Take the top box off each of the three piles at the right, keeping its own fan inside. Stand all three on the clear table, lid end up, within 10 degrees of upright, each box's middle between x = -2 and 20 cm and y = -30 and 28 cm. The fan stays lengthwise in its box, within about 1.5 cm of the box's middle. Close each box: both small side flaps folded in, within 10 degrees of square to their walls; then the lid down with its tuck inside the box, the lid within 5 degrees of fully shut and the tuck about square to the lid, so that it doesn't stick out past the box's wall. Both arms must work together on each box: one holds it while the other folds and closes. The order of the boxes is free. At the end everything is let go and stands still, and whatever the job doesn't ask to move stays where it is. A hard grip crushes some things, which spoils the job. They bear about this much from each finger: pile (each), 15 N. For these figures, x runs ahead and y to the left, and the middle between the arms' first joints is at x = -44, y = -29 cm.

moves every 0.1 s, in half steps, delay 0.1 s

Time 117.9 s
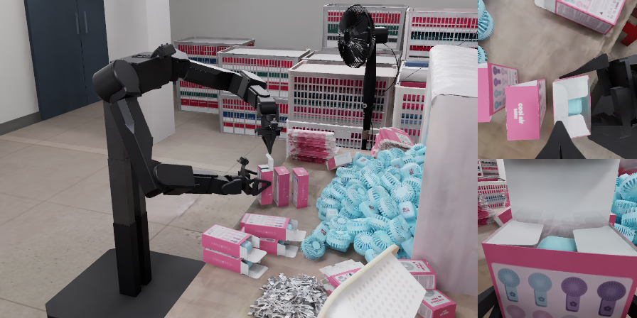C520 R529688712593501537537500407079e438657641 L533662712506591459402498482000e512606807

L485534510
L472526509
R501496499 L462524505
L458534503
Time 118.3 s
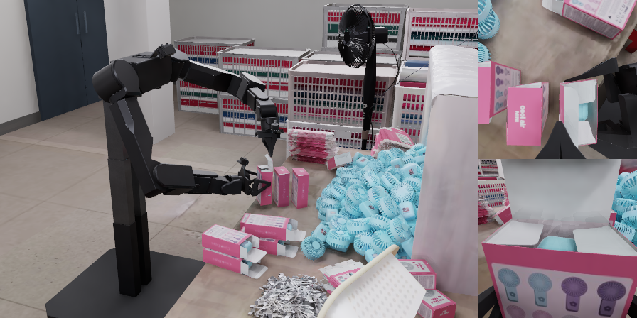C520 R529689712593502537537501407079e438657642 L532665712509590457402499478000e511608808

L468536505e487530504
L475534503e489530503
L482536505
L490532504
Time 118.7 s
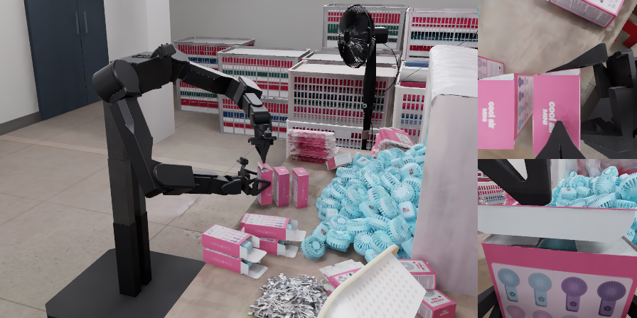C520 R529689712593501537537501407079e438657642 L526673713508591459402499479000e509613809

L494530503
L497530503
L500522503
L500516506
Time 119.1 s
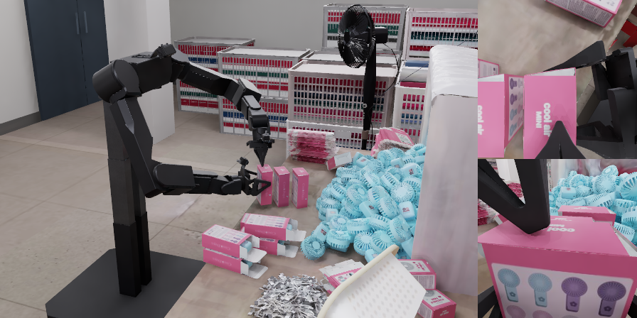C520 R529689712593502537537501407079e438657642 L525675713508590457402499479000e508615809

R500512503 L500500508499498501500
R499524507 L500484511494498500500
R499530507 L499472527491498497500
R494532503 L494462541489498497500
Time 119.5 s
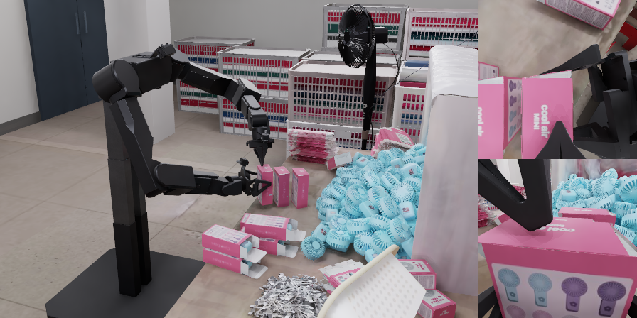C520 R530689712593499537537500407079e438657642 L525673712508589455402499480000e508615810

R493530496 L492470554489498497500
R493528496 L488482550491500497500
R493524499 L489492543494498500500
R492522500 L491492533494498500500
